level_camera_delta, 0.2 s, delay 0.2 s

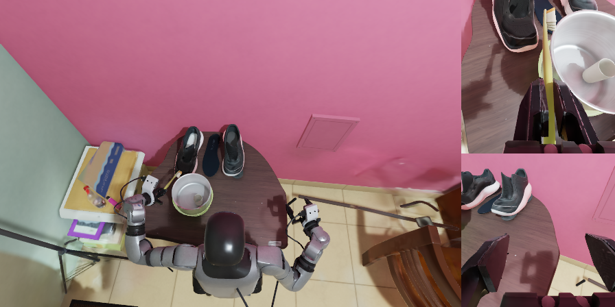R 300 1015 335, -34 28 90, 94 4 34, 80. L -263 1030 393, 46 66 60, 87 -19 -46, 9. Camera 1205, 2 87 49, 100 -2 0

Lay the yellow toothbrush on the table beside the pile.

R500500500 L484523502502493497491
